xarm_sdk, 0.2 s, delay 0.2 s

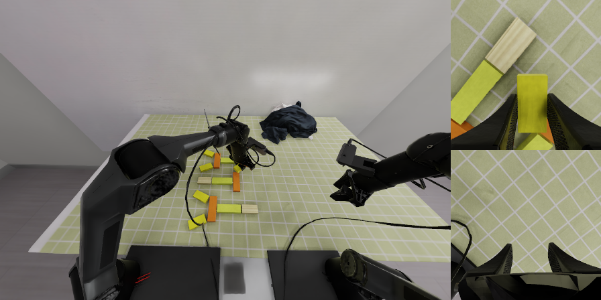R 196 -340 118, 15 13 -98, 75 -66 2, 45. L 351 -48 49, 13 -15 -98, -77 -63 0, 29. Camera 16 28 504, 68 -1 -73, -1 -100 1
right.set_servo_cartesian([195.7, -340.2, 117.8, 178.7, -11.4, 49.0])
right.set_gripper_position(385)
left.set_servo_cartesian([351.1, -47.7, 48.5, 180.0, -11.5, -50.6])
left.set_gripper_position(244)

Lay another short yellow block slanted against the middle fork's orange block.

right.set_servo_cartesian([199.9, -357.1, 118.8, 179.3, -12.9, 43.9])
right.set_gripper_position(391)
left.set_servo_cartesian([342.3, -67.6, 50.7, 179.5, -13.3, -59.8])
left.set_gripper_position(0)
